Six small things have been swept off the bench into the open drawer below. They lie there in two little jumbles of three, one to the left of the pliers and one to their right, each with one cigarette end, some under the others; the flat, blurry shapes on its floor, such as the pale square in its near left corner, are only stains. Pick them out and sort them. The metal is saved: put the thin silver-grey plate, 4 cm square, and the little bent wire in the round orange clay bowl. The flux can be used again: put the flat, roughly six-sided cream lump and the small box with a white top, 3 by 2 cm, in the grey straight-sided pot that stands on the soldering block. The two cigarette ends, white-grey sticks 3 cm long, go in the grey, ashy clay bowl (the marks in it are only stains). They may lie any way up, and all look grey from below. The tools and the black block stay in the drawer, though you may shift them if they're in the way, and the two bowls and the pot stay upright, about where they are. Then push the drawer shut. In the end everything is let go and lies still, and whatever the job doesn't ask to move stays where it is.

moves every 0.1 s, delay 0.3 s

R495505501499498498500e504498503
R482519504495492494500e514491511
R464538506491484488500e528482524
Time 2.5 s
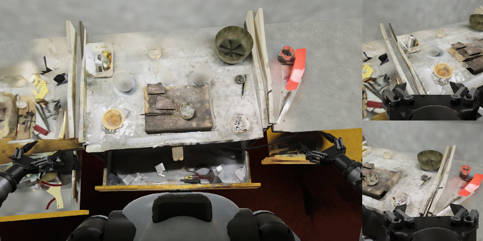C570 R610728317466557575591501541090e610700177 L387732313531560574593497463090e394698173

R449553503488476483500e537475537
R438563495486470480500e541471549
R433568484486465479500e541471560
R433567472488462480500e536473566
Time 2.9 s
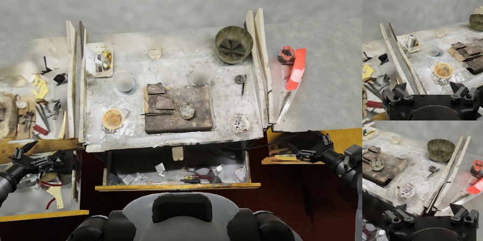C570 R602739320464568564584494554090e617695184 L387732313531560574593497463090e394698173

R438561463490461482500e528477568
R445552458492463485500e521482567
R454541458494468489500e513487559
R465529464496475493500e507492546
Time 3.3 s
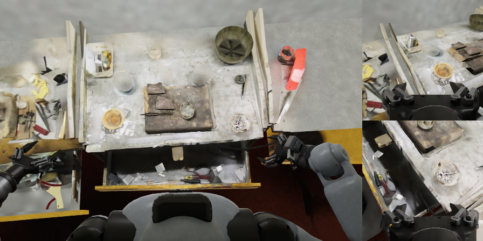C570 R577765314465588531544486589090e633684207 L387732313531560574593497463090e394698173

R479517476497484496500e503496528
R491507488499494499500e501499511
R498502496
hold
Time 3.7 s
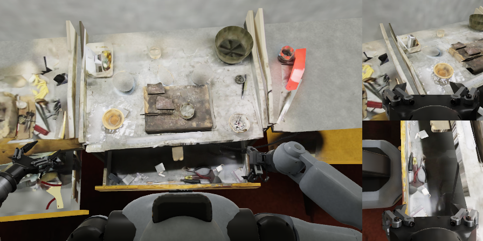C570 R561780301470595511502489599090e639679228 L387732313531560574593497463090e394698173

R499499502
R499499502
hold
hold
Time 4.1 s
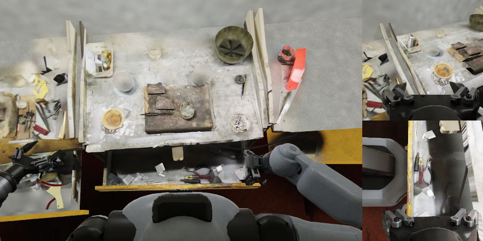C570 R560782298470595509499490600090e639679230 L387732313531560574593497463090e394698173

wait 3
R499502500499499500500e500500506
R496508502499498499500e501499517
R493517504498497499500e501498532
R490525504497496498500e499498546
R489533505497494497500e495499558
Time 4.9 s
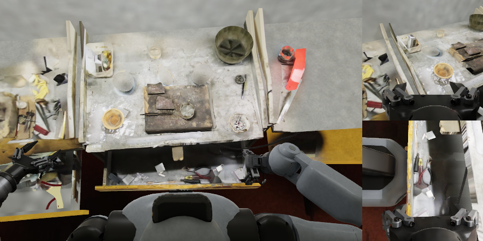C570 R559782299470595509498490600090e639679234 L387732313531560574593497463090e394698173

R489540503496493495500e489499568
R491546502496492493500e481500574
R493549501497491492500e473502575
R496551500498490491500e465504573
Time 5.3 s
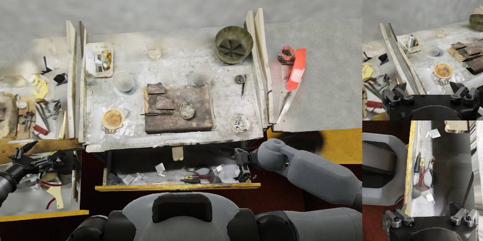C570 R553793302472596504491493599090e638678253 L387732313531560574593497463090e394698173

R499550502500489490500e459506569
R501547504502489490500e454507562
R502542506503489490500e453507554
R503535507504490491500e454508544
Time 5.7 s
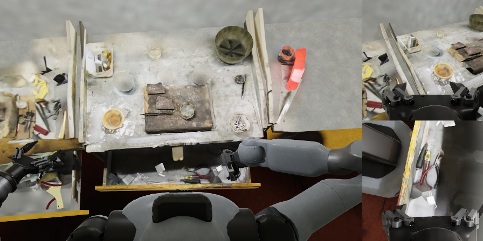C570 R549811304482598499477497597090e627679284 L387732313531560574593497463090e394698173

R503528508504491493500e460506534
R504521506503493494500e469505523
R504513504502496496500e481504513
R505507501e493502505
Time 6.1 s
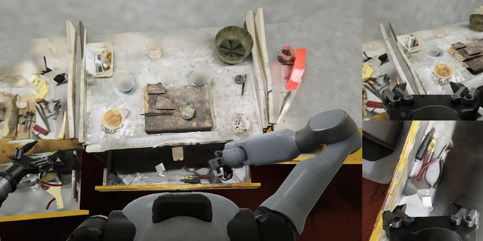C570 R547826308494600503462495592090e610682305 L387732313531560574593497463090e394698173

R506503499
R505502499
R504501499
R504501499
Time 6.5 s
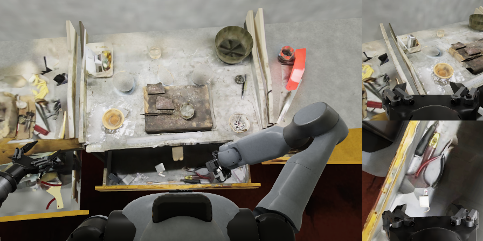C570 R547830310497600505457494590090e603684311 L387732313531560574593497463090e394698173

R504501499
R504501499
R504501499
R503501499
R502501500
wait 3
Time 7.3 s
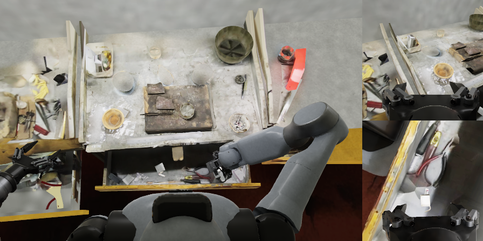C570 R547831309498600505457495590090e603684311 L387732313531560574593497463090e394698173

hold
R501503499499500500486
R502506499499501500486
R502508499500501500476
R501508499500501500483e483497511
R501508500500501500475e479494513
R503507503501500499483
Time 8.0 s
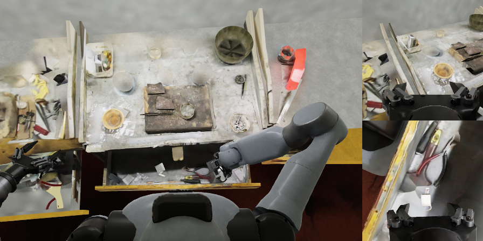C570 R548832309498600504458495590075e602684311 L387732313531560574593497463090e394698173

R504508501500500499476
R502508499500500500483e487500507
R501510499500501500490e483500509
R501510501
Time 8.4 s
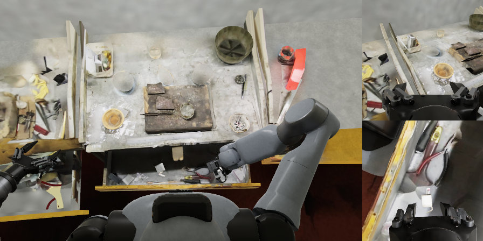C570 R549835309498600504459495591047e597684315 L387732313531560574593497463090e394698173

R501510501
R500508500e485501507
R500507500e482498508
R501506502
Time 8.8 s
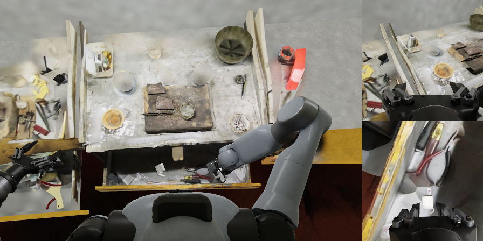C570 R549839309499600504459496591034e592685317 L387732313531560574593497463090e394698173

R501505501
R499503500
R499502500e484496506
R499503500e481495507
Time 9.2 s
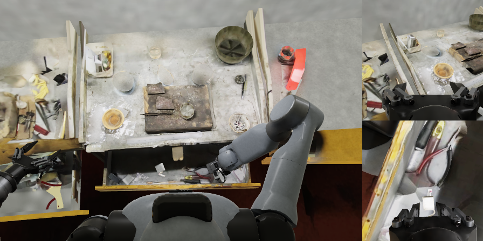C570 R549842309499600504460496591034e587686320 L387732313531560574593497463090e394698173

R501501502500499500466
R502500501500499500466
R500500501500499500478
R499500500500500500480
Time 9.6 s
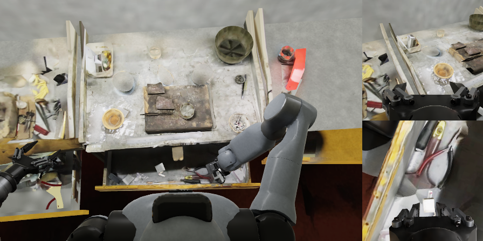C570 R549843309498600504460496591028e583685321 L387732313531560574593497463090e394698173

R499500500500500500480
R500500500500500500480
R500494500
R500488500
R500484499
R500484498
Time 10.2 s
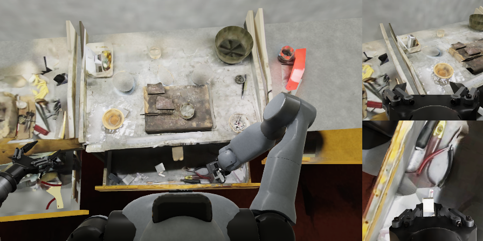C570 R549843309498600504459496591021e583684321 L387732313531560574593497463090e394698173

R501490498e493487503
R501496499e492493503
hold
hold
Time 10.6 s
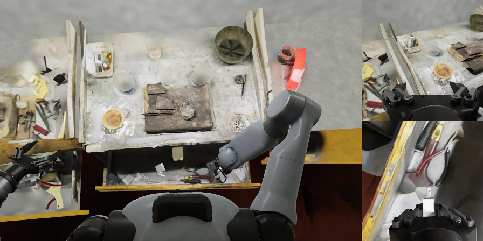C570 R549837309498600504459496591021e584680321 L387732313531560574593497463090e394698173

hold
R497496498e503497499
R489486497498500502490e511491496
R477471497496499505490e523482491
R466455501496498508490e532475486
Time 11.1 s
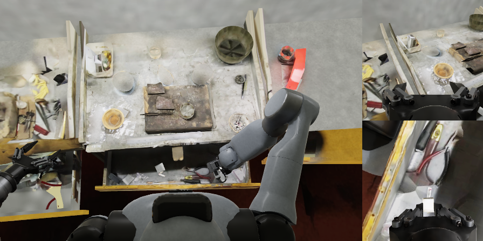C570 R549837309499600504459496591021e583678322 L387732313531560574593497463090e394698173

R460442503496496509490e538471480
R459431507498494510490e542470474
R461424510501493510490e543471469
R468421512504492508490e542474465
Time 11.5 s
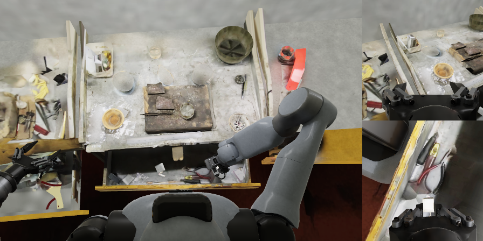C570 R541824307492600497457499590021e592671317 L387732313531560574593497463090e394698173

R476421513507491506490e539479463
R484427513509491505490e534484464
R490439510509493503490e528489468
R495454508508495501490e520493476
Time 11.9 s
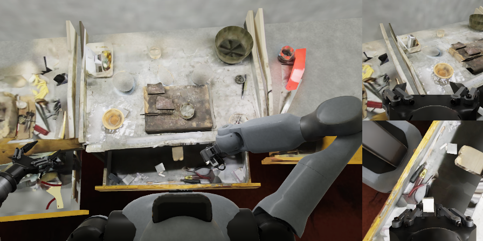C570 R530794311483598497448493585021e608660304 L387732313531560574593497463090e394698173

R496471505505497501490e512496485
R497487503503499501490e505498493
R498495503
R498498502
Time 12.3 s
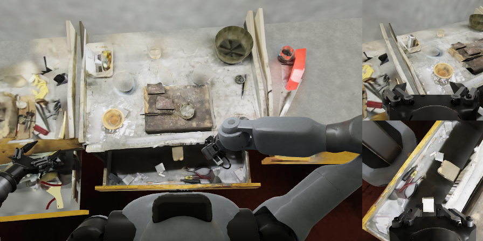C570 R527773314480598505441484579021e618656292 L387732313531560574593497463090e394698173

R499498502
R499498502
R499499502
R499499502
R499499502
R499499502
R499499502
R499499501
R498499501
R499499501
hold
R498500508e497500504
R495500529501501499490e489501513
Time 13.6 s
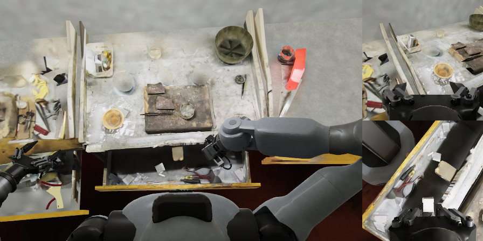C570 R527771315480598507441482578021e619655291 L387732313531560574593497463090e394698173

R489500553503503497490e479503525
R480498572504505498490e470507533
R471495578504506499490e465510535
R463492577503506501490e462513535
R460491566502505502490e463515530
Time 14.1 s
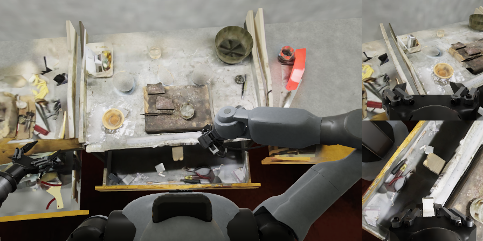C570 R524771329482598510442481579021e613656298 L387732313531560574593497463090e394698173

R465492550501505503490e470514523
R476494530500503502490e481509514
R490497512e492504506
R497499503
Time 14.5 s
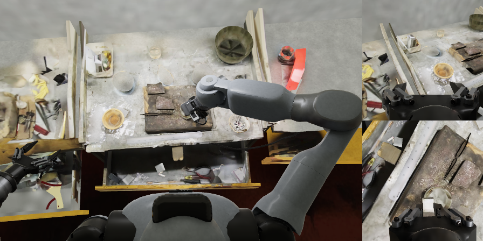C570 R511768357483597515448478582021e600661311 L387732313531560574593497463090e394698173

hold
hold
hold
hold
